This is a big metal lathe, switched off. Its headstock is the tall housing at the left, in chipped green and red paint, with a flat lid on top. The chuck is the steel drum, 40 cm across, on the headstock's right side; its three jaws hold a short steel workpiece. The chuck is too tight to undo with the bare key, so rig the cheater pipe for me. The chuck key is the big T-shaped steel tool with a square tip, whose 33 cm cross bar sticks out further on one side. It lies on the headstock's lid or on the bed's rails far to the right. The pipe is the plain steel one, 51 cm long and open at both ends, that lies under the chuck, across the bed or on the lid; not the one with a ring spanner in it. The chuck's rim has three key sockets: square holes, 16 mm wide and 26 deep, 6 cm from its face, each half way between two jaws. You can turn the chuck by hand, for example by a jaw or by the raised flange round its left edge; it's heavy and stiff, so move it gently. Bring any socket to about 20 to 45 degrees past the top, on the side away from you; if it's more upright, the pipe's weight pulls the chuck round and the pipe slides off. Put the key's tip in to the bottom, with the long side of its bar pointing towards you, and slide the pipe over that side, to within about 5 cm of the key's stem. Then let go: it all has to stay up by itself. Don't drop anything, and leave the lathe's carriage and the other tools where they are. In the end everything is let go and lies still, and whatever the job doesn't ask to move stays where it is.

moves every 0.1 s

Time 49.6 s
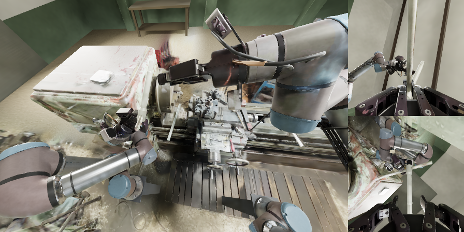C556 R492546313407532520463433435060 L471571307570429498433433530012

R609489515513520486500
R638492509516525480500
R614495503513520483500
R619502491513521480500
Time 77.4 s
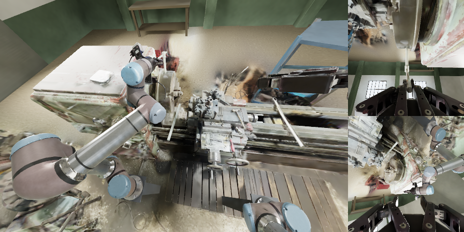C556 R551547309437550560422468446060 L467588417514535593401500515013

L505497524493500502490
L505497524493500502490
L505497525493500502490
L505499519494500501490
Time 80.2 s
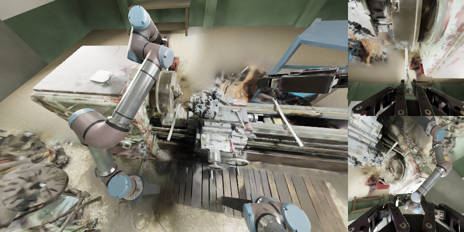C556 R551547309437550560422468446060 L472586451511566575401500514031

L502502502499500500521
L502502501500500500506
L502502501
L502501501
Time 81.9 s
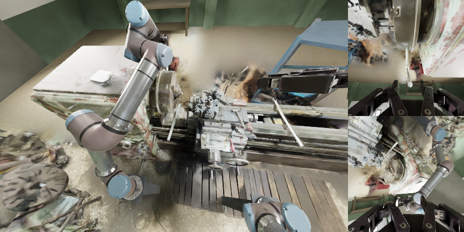C556 R551547309437550560422468446060 L472581446511566575401500514057

L497487485
L497487485
L497487485
L497488487
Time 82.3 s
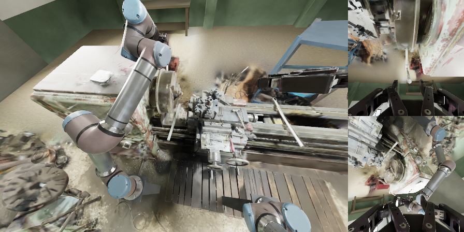C556 R551547309437550560422468446060 L472578443511566575401500514057

L498491490
L498494494
L499496496
L499497498
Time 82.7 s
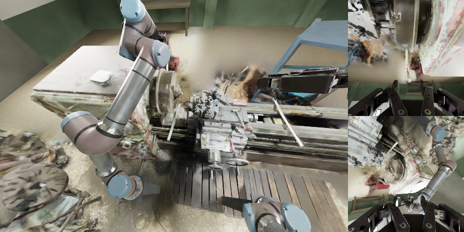C556 R551547309437550560422468446060 L472576440511566575401500514057

L499498499
L499498499
hold
hold
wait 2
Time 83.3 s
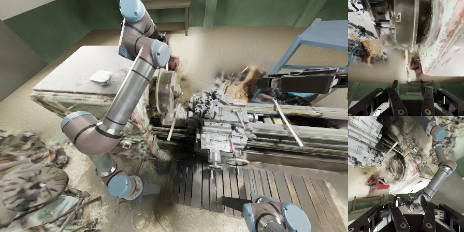C556 R551547309437550560422468446060 L471576440511566575401500514057

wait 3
L502502500500501501500
L505507498500503503500
L511514495500506507500
L519524490500510512500
L526534485500514517500
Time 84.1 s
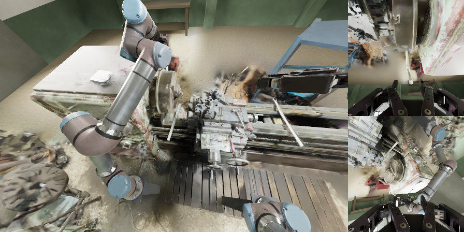C556 R551547309437550560422468446060 L473579439511566574402495519057

L533545478501518522500
L538555472501522527500
L541565464501526531500
L542574457502530535500
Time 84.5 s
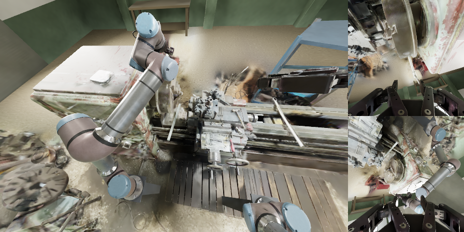C556 R551547309437550560422468446060 L482591433509568573410475535057

L541583449502533538500
L539590442503536541500
L534597435503538543500
L528602429504540545500
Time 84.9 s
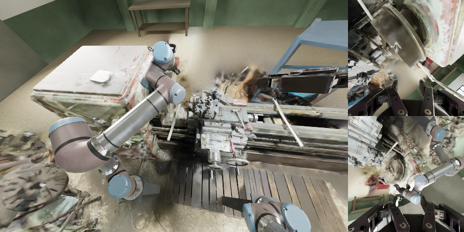C556 R551547309437550560422468446060 L492612420507569572437448557057

L520606424504541547500
L512581441503532536500
L505583438504532537500
L498584436504533538500
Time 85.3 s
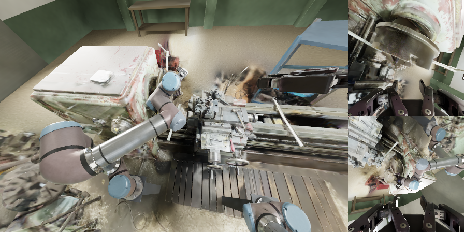C556 R551547309437550560422468446060 L496631405505570572472432568057

L490592430505536542500
L482597425506539545500
L474597425506540546500
L467594428506539545500
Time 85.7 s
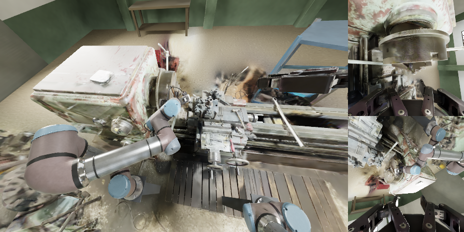C556 R551547309437550560422468446060 L493656386503568573524428565057

L461589433506538544500
L457582439507535541500
L456574446507533538500
L456566453506529535500
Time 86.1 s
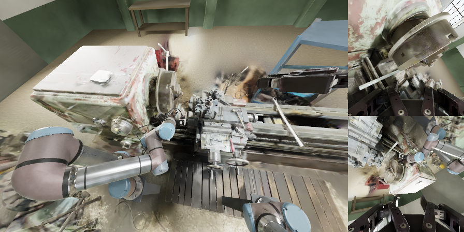C556 R551547309437550560422468446060 L483676371502565576565441548057

L458557461506526531500
L463547469505522526500
L469537476504517521500
L477526484503512515500
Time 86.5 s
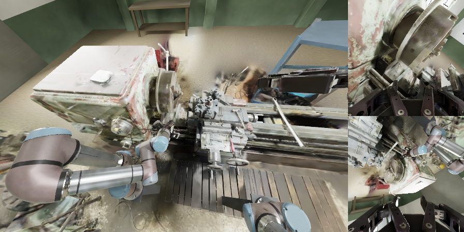C556 R551547309437550560422468446060 L474688363503562578584457532057

L485517490502508509500
L491510494501505505500
L495505497501503503500
L498503498
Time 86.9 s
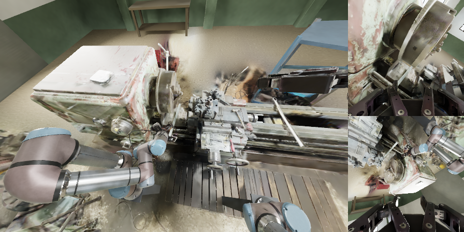C556 R551547309437550560422468446060 L471691361503561579588461527057

L499501499
hold
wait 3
L501502501
L504505504499501501500
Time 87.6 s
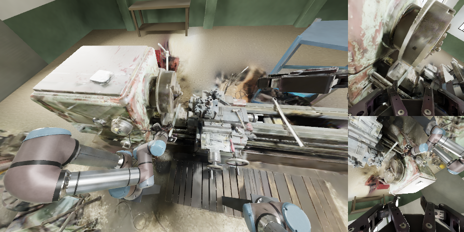C556 R551547309437550560422468446060 L471691361503561579589462526057

L509511508498502503500
L515519513496504505500
L522527519495506507500
L527538526494508509500
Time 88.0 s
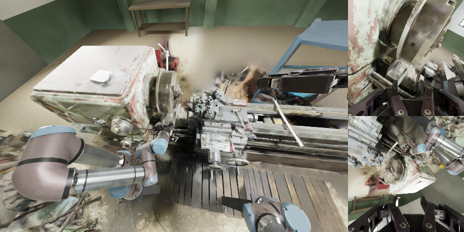C556 R551547309437550560422468446060 L474695363503563577591466524057

L530548532493510510500
L531560539493513511500
L530571544493515512500
L527581549493517512500
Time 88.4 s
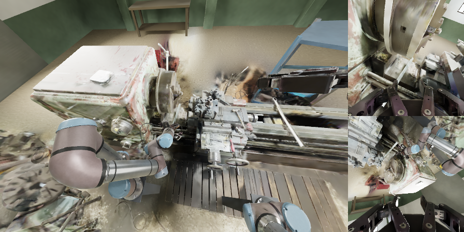C556 R551547309437550560422468446060 L482708372505568573596476516057

L521591552494518512500
L513598553495519512500
L504604552497520511500
L495607549498520511500
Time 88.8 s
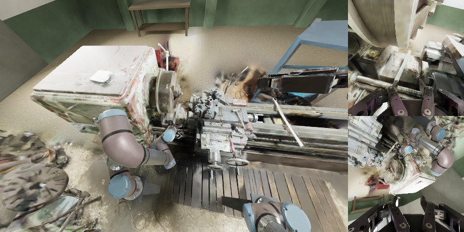C556 R551547309437550560422468446060 L486728383508572569599485504057

L486607545499520510500
L479604539501519509500
L473598532501518508500
L470589524502517507500
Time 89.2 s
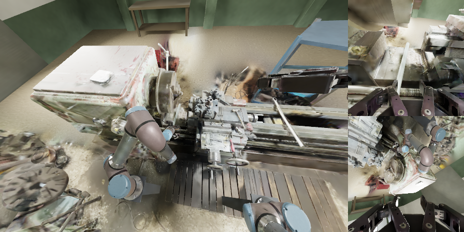C556 R551547309437550560422468446060 L482756394514573567599494486057

L470577518502514506500
L473562512502512505500
L479545508502508504500
L486529504502505503500
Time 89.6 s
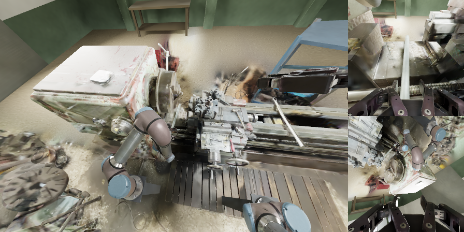C556 R551547309437550560422468446060 L476771397518572567597499475057

L492517502501503501500
L496510501
L498506501
L499503501
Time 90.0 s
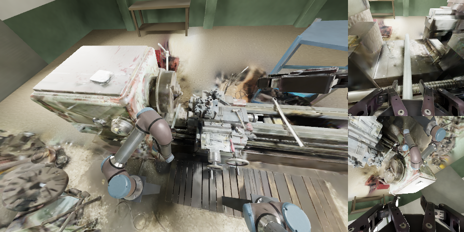C556 R551547309437550560422468446060 L474774398519572567596500473057

L499502501
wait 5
L502502505
L503504510
L505506515
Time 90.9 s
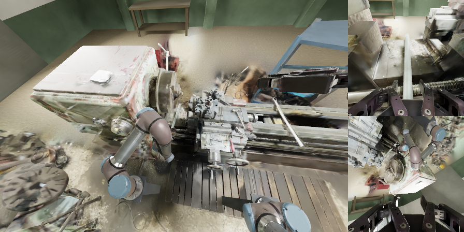C556 R551547309437550560422468446060 L474775399519572567596499473057

L504506514
L505506516
L505507518
L506507520
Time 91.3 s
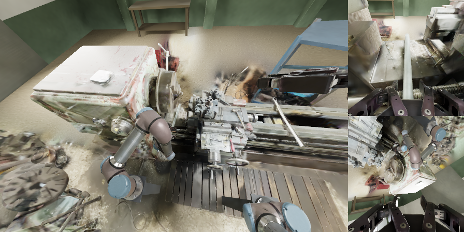C556 R551547309437550560422468446060 L476776403519572567596499473057

L507508521501501500500
L507508522
L507508522
L506507519
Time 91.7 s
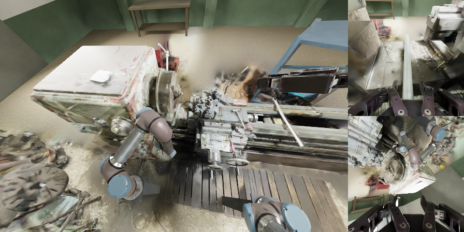C556 R551547309437550560422468446060 L477778408519571567596500473057

L506507519
L506507519
L506508520
L506508521
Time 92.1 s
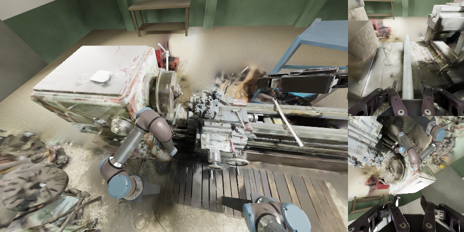C556 R551547309437550560422468446060 L479780413520571567596500473057

L506508521
L506507520
L506506518
L505505517501500500494
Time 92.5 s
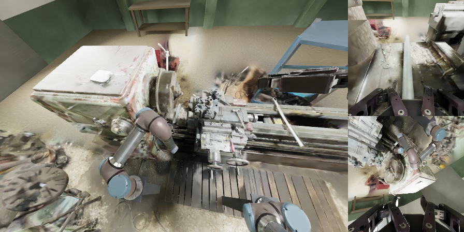C556 R551547309437550560422468446060 L480781417520571567596500472057

L505505515501500500494
L504504514500500500494
L504504513
L503503512
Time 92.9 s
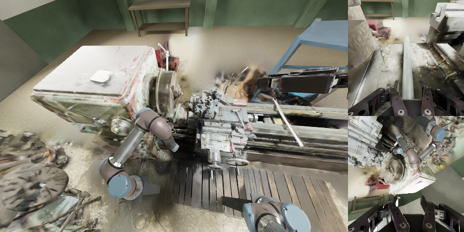C556 R551547309437550560422468446060 L481782421520571568596500473051

L503503510
L503503509
L502502508
L502502508
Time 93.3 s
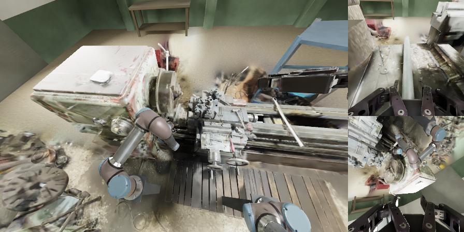C556 R551547309437550560422468446060 L482783424520571567596499473051

L502502506
L502502505
L502502505
L501501505
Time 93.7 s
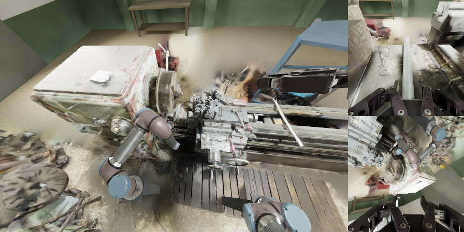C556 R551547309437550560422468446060 L482783425520571567596499473051

L501501504
L501501504
L501501504
L501501504
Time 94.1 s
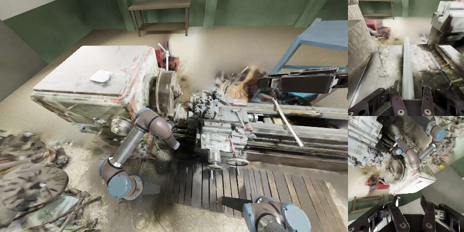C556 R551547309437550560422468446060 L483783426520571567596499473051

L501501504
L501501504
L501502504
L501502504
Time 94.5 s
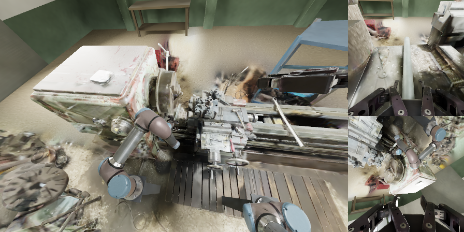C556 R551547309437550560422468446060 L483784427520571567596499473051

L501502503
L501501503
L501501503
L501501502
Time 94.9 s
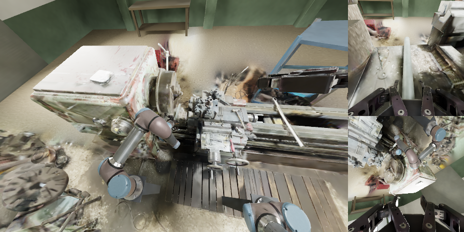C556 R551547309437550560422468446060 L483784428520571567596499473051

hold
hold
hold
hold
L500500500500500501460
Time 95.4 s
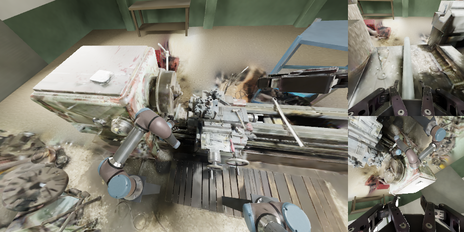C556 R551547309437550560422468446060 L483784428520571567596500473051

L500500500500500501460
L500500500501500500460
hold
L501499500501501500463
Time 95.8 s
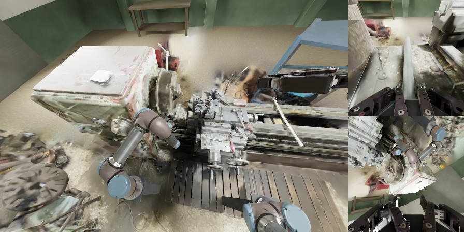C556 R551547309437550560422468446060 L483784429519571568596500473030

L501499500500501500470
L501499500500500500469
L501499500500500500469
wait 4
L499495497
L498490493
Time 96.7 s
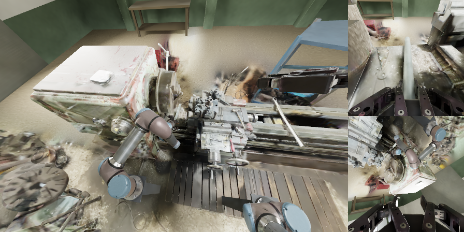C556 R551547309437550560422468446060 L483784428519571568596500472030

L496485490
L497486492
L497486491
L497488490
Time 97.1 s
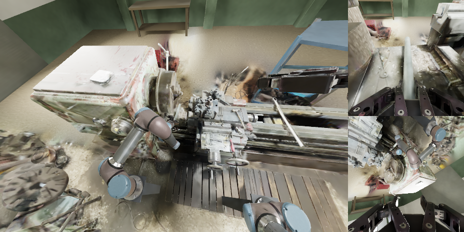C556 R551547309437550560422468446060 L483781426519571567596500472030

L497489489
L496490488
L496491489
L497492490
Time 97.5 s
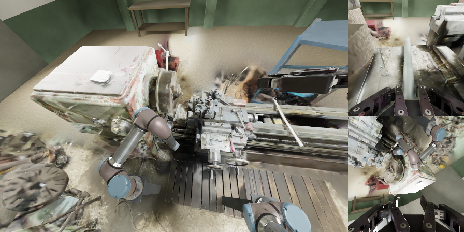C556 R551547309437550560422468446060 L482779423519571567596500472030

L497493491
L498493492
L498493492
L498494493
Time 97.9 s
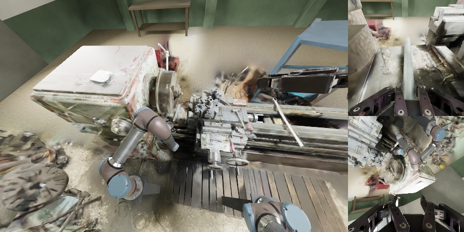C556 R551547309437550560422468446060 L481778421519571567596500472030

L498494494
L498495495
L498495495
L499496496
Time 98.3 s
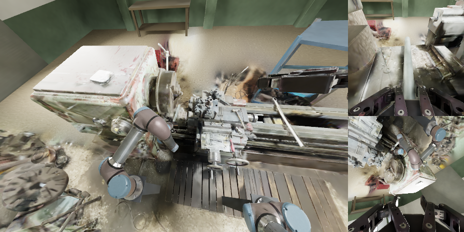C556 R551547309437550560422468446060 L481777419519571567596500472030

L499496496
L499496496
L499496497
L499496497
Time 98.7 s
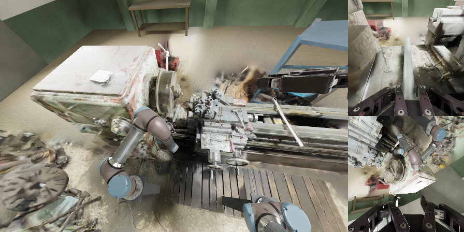C556 R551547309437550560422468446060 L480777418519571567596500472030

L499496497
L499496497
L499496497
L499496497
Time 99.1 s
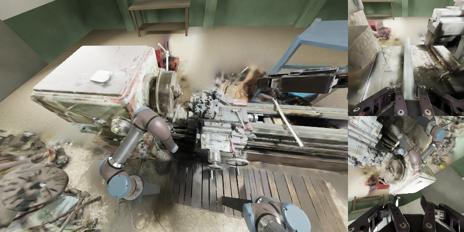C556 R551547309437550560422468446060 L480776417519571567596500472030

L499496497
L499497497
L499497498
L499497499
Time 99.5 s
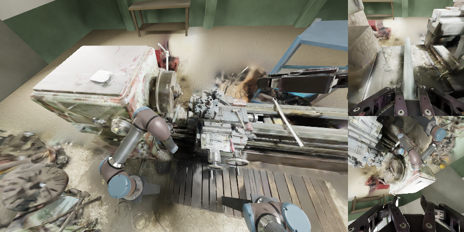C556 R551547309437550560422468446060 L480776416519571567596500472030

L500498500
L500498500
hold
hold
hold
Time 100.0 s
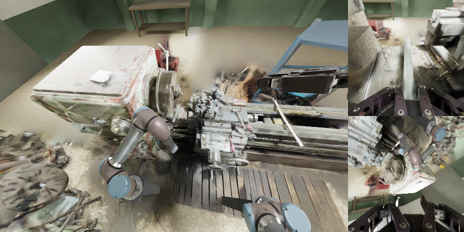C556 R551547309437550560422468446060 L480775416519571568596500472030

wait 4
L502498496499500500490
L508491486497498499490
L516481469493496498490
L523469448489493498490
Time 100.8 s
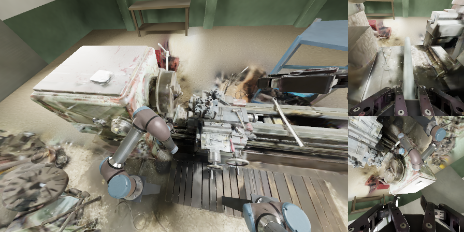C556 R551547309437550560422468446060 L482773413519572566596499474030

L525459426486491498490
L522451407485488499490
L512447393485486500490
L499446385486484501490
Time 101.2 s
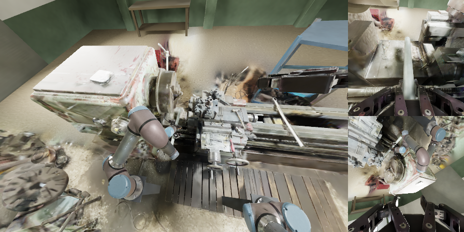C556 R551547309437550560422468446060 L488761393515580559598495483030

L485449385488484502490
L472455391490484503490
L464463404493486504490
L462472421495488504490
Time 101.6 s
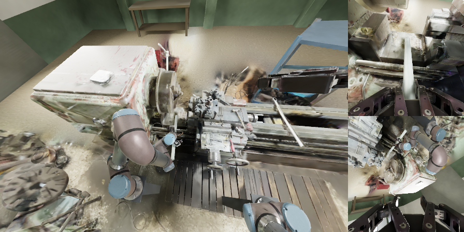C556 R551547309437550560422468446060 L484751369507585553600495495030

L467481443497491503490
L476488464499494502490
L485494479499497501490
L492497489
